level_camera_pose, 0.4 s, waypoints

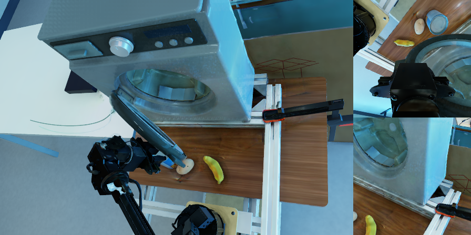R -300 562 192, 24 95 21, -53 -5 84, 23. Camera 812, -37 83 41, 91 41 0
R425641298524595521447495584023

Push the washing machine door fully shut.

R436640308520593530433491574024
